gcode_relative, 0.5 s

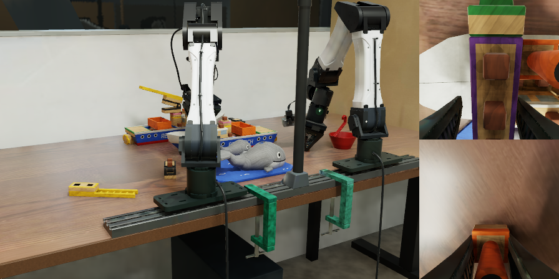R 272 -267 14, 14 22 -97, 86 -50 0, 31. L 407 47 95, 21 2 -98, 1 -100 -2, 53. Camera -784 651 379, 86 -46 -24, -47 -88 0

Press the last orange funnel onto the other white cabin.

T1 G91 G1 X1.9 Y-0.4 Z7.2 A0.0 B-0.4 C0.1 S19.3
T2 G91 G1 X-2.5 Y1.0 Z2.9 A0.2 B0.7 C0.0 S53.6
